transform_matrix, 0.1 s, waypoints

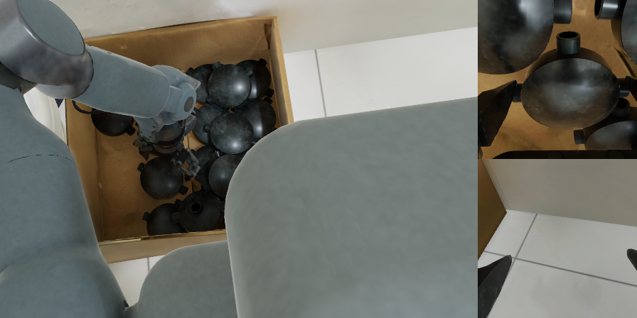R 309 -335 237, 79 21 -57, 26 -97 1, 101. L 332 181 44, -19 12 -97, -61 -79 2, 95. Camera 36 73 1245, 24 -3 -97, -14 -99 0
right matrix: 0.548 0.262 0.795 0.309 0.154 -0.965 0.212 -0.335 0.822 0.006 -0.569 0.237; gripper: 0.101
left matrix: 0.769 -0.610 -0.190 0.332 -0.597 -0.792 0.125 0.181 -0.227 0.018 -0.974 0.044; gripper: 0.095

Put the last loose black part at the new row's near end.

left matrix: 0.769 -0.611 -0.188 0.332 -0.598 -0.791 0.128 0.181 -0.227 0.014 -0.974 0.074; gripper: 0.096
